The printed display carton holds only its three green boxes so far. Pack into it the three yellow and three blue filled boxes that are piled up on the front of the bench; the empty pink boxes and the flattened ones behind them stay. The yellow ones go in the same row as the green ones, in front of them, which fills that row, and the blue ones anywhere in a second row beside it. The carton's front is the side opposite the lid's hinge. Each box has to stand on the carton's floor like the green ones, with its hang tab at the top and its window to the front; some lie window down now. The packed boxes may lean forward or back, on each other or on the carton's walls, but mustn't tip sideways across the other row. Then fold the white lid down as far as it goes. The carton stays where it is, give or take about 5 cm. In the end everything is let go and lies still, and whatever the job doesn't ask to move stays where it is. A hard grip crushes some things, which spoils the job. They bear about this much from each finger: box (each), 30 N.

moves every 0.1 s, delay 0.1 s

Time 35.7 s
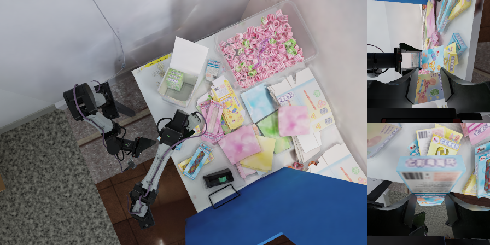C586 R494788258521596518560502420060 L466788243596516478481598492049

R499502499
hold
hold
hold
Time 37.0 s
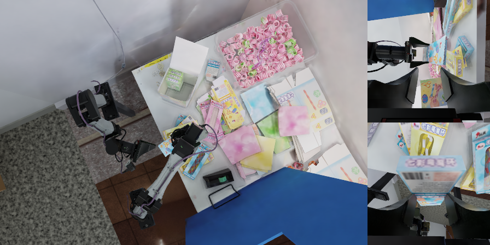C586 R497789247501598521554517417060 L465786237596510473493599511049

R493488490506501512490 L495515494515508498500
R492488492506501511490 L495516493515509498500
R493488493505501510490 L494518493517509497500
R493489494505501509490 L494518494516508498500
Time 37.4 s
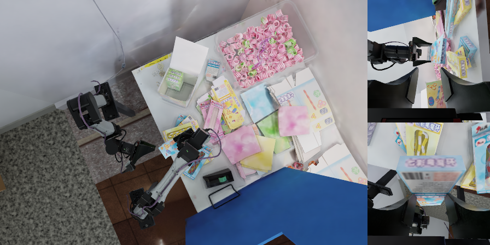C586 R498789244493597524550524417060 L465786235595509469498598521049

R493489496504501507490 L495517494517508498500
R491489498503500506490 L495516494518508498500
R490488500503500505490 L496516496515507499500
R491488500503499505490 L496517498512505500500
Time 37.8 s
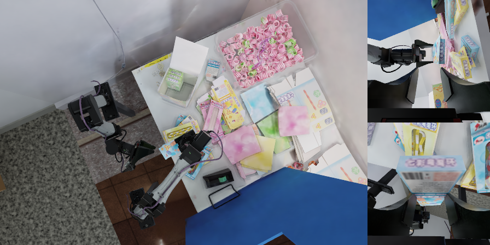C586 R499790242491597524548526416060 L465786234594509467503595532049

R491489500503499505490 L496517500508504501500
R493489500503500503490 L496517500507504502500
R496490501503500502490 L496517501506504502500
R499493501 L496517501505504502500
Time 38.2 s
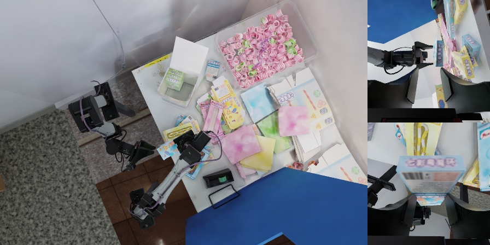C586 R496789242487596525547528417060 L465786233594509466504593536049

R500497501 L497515501505503502500
R502500501 L498508500503502502500
R502500501 L499502499
R502500502
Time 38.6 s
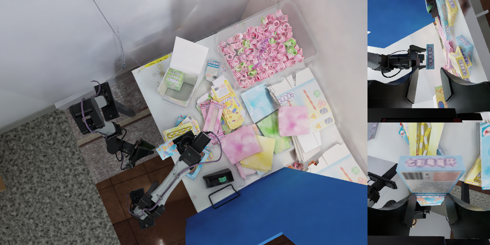C586 R496786242486595527547531417060 L464790233592512464504591541049

R502501501
R501502501
R501503500
R501503500
